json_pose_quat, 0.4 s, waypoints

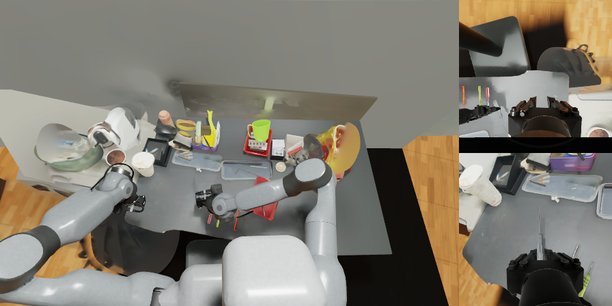R 396 153 53, 30 42 -86, 24 -90 -36, 19. L 334 369 241, 1 0 -100, 23 97 0, 28. Camera 50 31 1386, 40 -2 -92, -3 -100 1
{"right": {"position": [0.396, 0.153, 0.053], "rotation": [0.202, -0.959, -0.090, -0.176], "gripper": 0.019}, "left": {"position": [0.334, 0.369, 0.241], "rotation": [0.003, 0.114, 0.994, -0.001], "gripper": 0.028}}

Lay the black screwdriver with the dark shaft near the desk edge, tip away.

{"right": {"position": [0.352, 0.187, 0.028], "rotation": [0.208, -0.964, 0.129, -0.105], "gripper": 0.000}, "left": {"position": [0.334, 0.368, 0.241], "rotation": [0.003, 0.113, 0.994, -0.001], "gripper": 0.029}}
